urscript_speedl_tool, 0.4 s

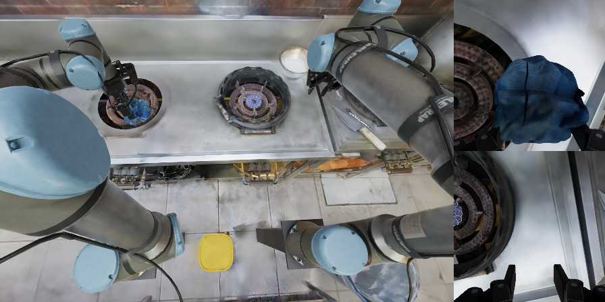R 364 572 481, 0 100 0, 99 0 -17, 47. L -367 651 430, 7 99 -15, 41 -17 -90, 76. Camera 768, 3 93 37, 100 -3 0

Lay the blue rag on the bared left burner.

speedl(in_tool([0.000, 0.000, 0.000, 0.00, 0.00, 0.00]), a=5) # right
rq_move(117) # right
speedl(in_tool([-0.056, -0.225, -0.032, 0.00, 0.00, 0.00]), a=5) # left
rq_move(145) # left
